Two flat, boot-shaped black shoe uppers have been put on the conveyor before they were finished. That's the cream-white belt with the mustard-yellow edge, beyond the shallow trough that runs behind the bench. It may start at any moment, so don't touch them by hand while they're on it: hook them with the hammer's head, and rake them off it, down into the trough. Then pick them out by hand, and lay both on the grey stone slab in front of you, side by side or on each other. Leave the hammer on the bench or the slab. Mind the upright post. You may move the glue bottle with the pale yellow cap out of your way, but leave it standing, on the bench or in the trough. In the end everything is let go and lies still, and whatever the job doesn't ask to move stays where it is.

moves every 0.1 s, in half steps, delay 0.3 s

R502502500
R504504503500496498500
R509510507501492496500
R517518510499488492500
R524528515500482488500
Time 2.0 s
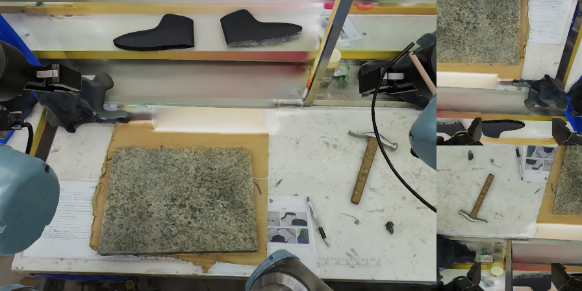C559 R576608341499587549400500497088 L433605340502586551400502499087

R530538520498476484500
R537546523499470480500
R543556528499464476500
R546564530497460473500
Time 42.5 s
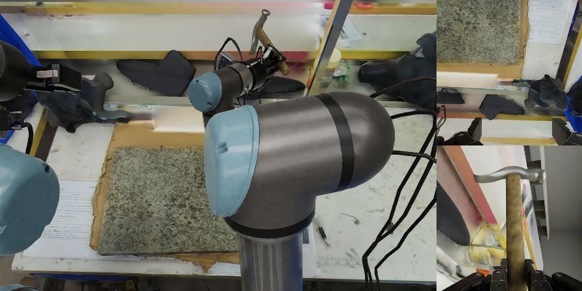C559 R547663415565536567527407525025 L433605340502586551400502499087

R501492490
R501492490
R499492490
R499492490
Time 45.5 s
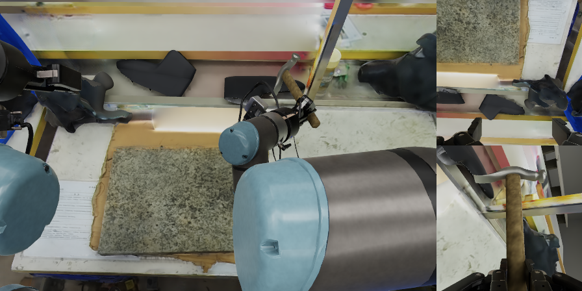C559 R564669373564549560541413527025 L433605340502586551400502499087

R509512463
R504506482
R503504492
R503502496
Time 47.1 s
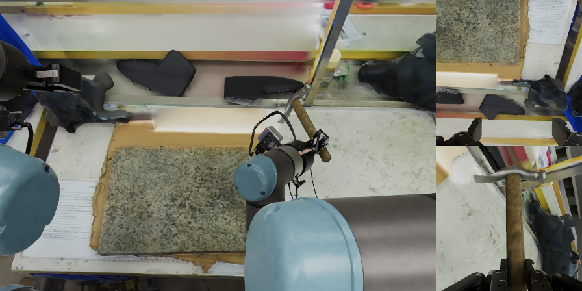C559 R569677355562555556550418527025 L433605340502586551400502499087

R508550499498504514490
R508550497498504516490
R508550497500504518490
R513548496499504526490
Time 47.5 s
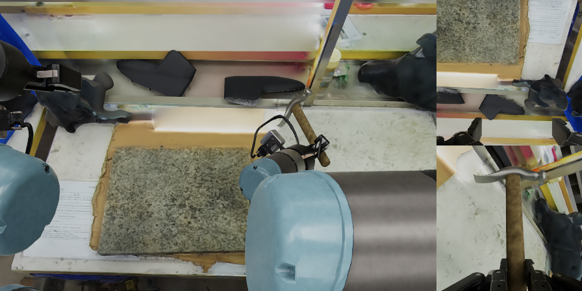C559 R569682355559558555553420527025 L433605340502586551400502499087

R515548496500506532490
R519546494499506540490
R519544494500508546490
R519544494500508548490
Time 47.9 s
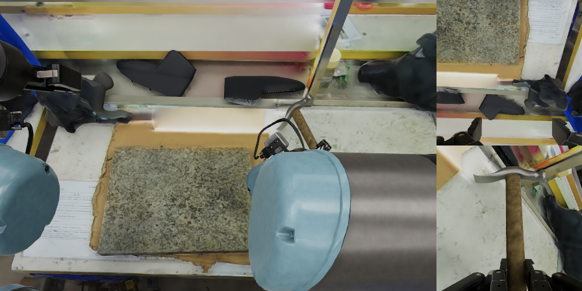C559 R571688355556563554560425527025 L433605340502586551400502499087

R517546492499508550490
R517546492499508550490
R515546492499506550490
R513548492501506551490
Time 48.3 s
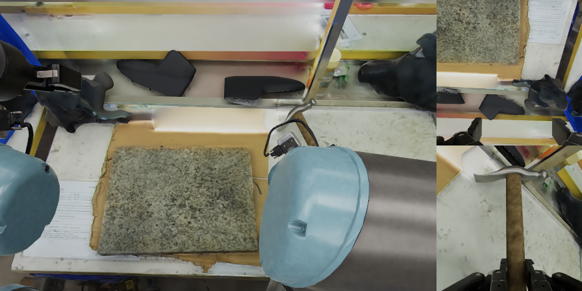C559 R573693355545572552573437525025 L433605340502586551400502499087

R511548493501506553490
R509548493501504553490
R509548495501504553490
R507546495499504554490
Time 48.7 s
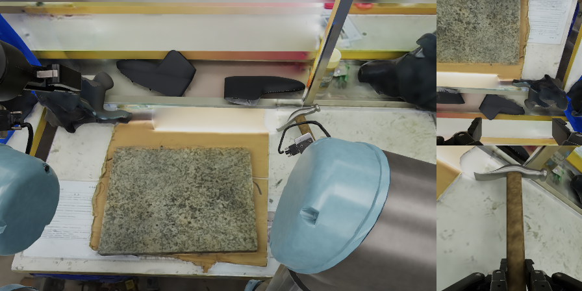C559 R575699354530580551586453522025 L433605340502586551400502499087

R504544497499504554490
R503544496499504554490
R503542496499502552490
R500532498501502540490
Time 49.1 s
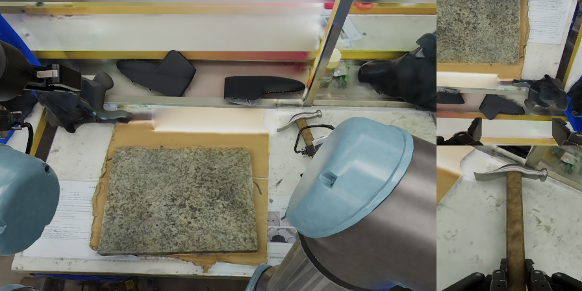C559 R576705353513585551594473520025 L433605340502586551400502499087

R500520498501500526490
R500510500500500516540
R500506500501500508540
R500504500499500504540
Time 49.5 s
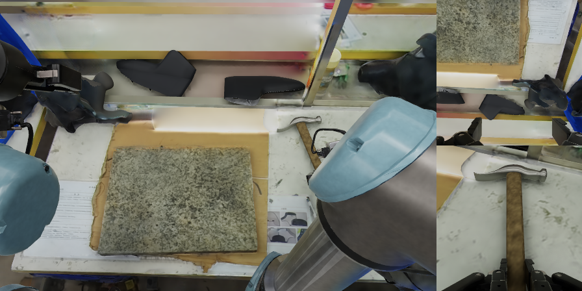C559 R577710353494586551598495519025 L433605340502586551400502499087

R500502500500500502540
R500492498500500500539
R501480494500500500523
R501468494500500500508
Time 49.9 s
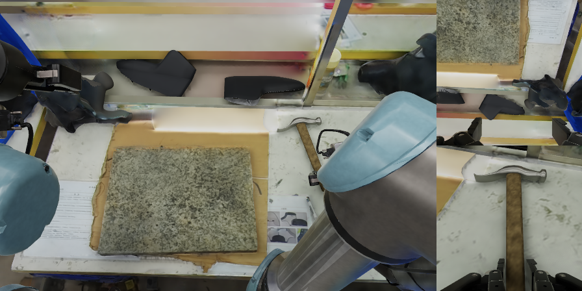C559 R577710353492586551598498519039 L433605340502586551400502499087

R501460492500500498506
R501456494
R501454496
R501452496
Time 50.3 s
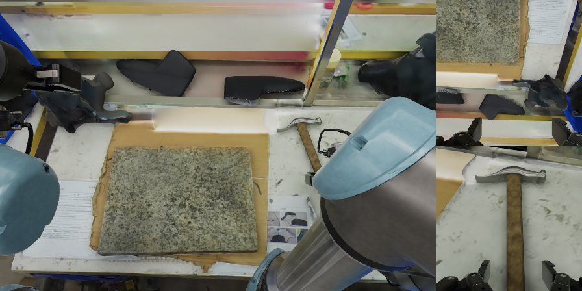C559 R577709352491586551598499519069 L433605340502586551400502499087

R500452498
R502452498
R502452500
R502464500
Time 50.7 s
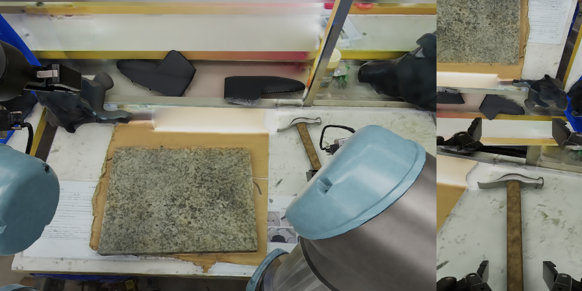C559 R577704352491586551598499519071 L433605340502586551400502499087

R500474500
R500484500
R500492500
R500494500
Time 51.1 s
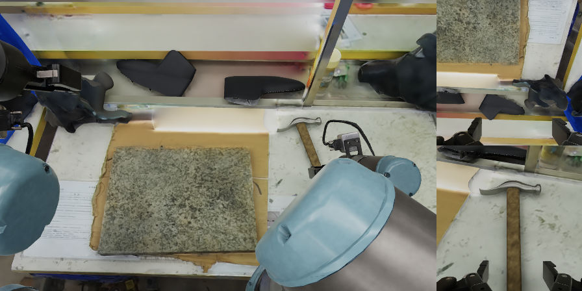C559 R577698352491586551598499519071 L433605340502586551400502499087

hold
hold
hold
hold
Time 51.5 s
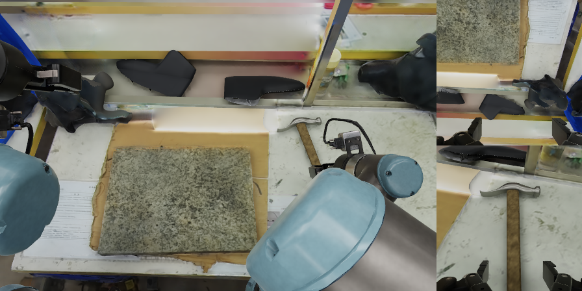C559 R577697351492586551598498519071 L433605340502586551400502499087

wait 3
L501500504
L508500513497506504500
L518502529497514508500
L534502549494524513500
L549506571492536517500
L564512593489546521500
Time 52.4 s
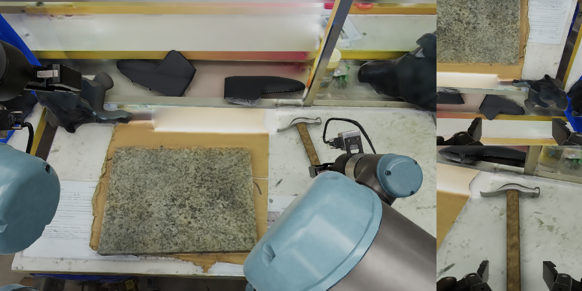C559 R577697352492586551598498519071 L434605340502586551400502500087

L580520613485556524500
L596530630484566528500
L612544646482574532500
L626558658481582534500
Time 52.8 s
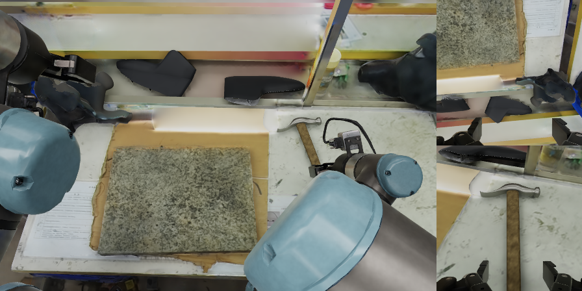C559 R577697352492586551598498519071 L440606349503588547401495516087

L639576668479588534500
L651594673479594534500
L661616675477598533500
L626596632483576524500
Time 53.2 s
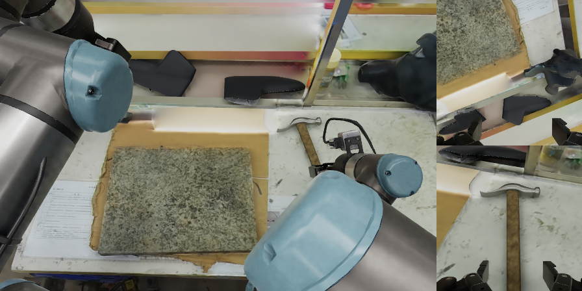C559 R577697352492586551598498519071 L453612367504592539413484546087

L632612630483578524500
L639628627483580524500
L654654633481588524500
L624626603484570518500
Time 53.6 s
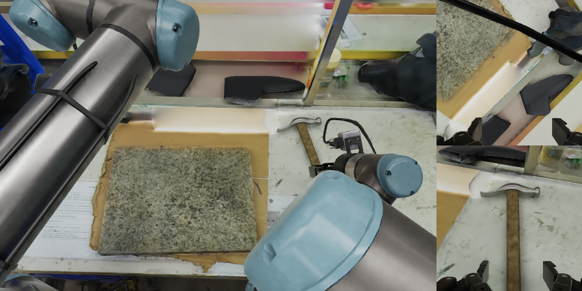C559 R577697352492586551598498519071 L468622384505595530435480573087

L630644602484574518500
L633660596482578516500
L643682595482584516500
L613648573484566512500
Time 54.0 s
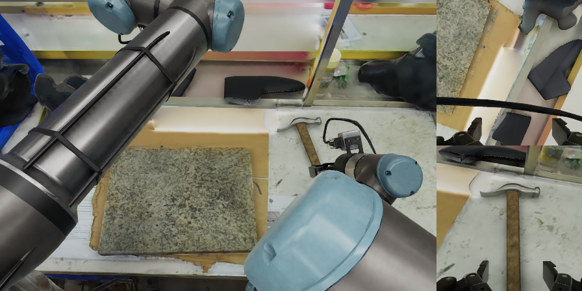C559 R577697352492586551598498519071 L484638399504598522464481591087

L612658565484568512500
L610664557485566510500
L612676553485568510500
L609680547485568508500
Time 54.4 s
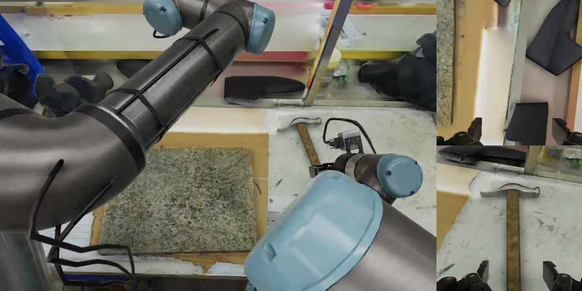C559 R577697352492586551598498519071 L500657410503599513495487599087

L600670537485562508500
L585652527487554506500
L568626519489544505500
L549592512492532503500
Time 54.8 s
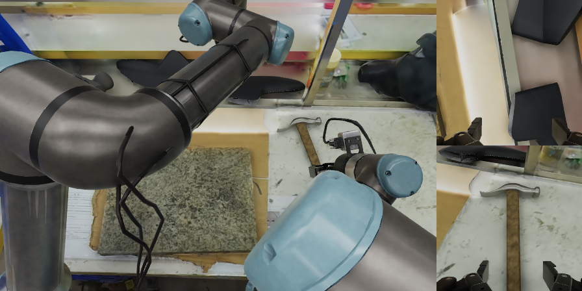C559 R577697352492586551598498519071 L514679417501600505526495596087

L531560508494520501500
L520536505496512501500
L512520504498506500500
L506510501
